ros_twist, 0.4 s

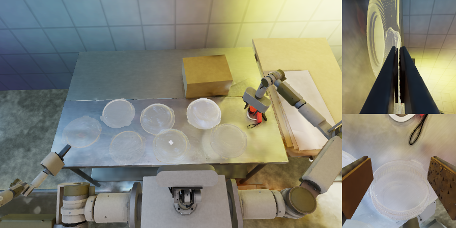R 560 -444 219, 7 -7 -99, -74 -68 0, 58. L 395 675 112, 89 -42 -17, 15 -8 99, 1. Camera -94 34 1317, 51 0 -86, -2 -100 -2

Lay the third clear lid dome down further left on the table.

right_twist: {linear: {x: 0.000, y: 0.000, z: 0.000}, angular: {x: 0.00, y: 0.00, z: 0.00}}
right_gripper: {position: 0.058}
left_twist: {linear: {x: -0.001, y: -0.001, z: -0.037}, angular: {x: 0.00, y: 0.00, z: 0.00}}
left_gripper: {position: 0.000}
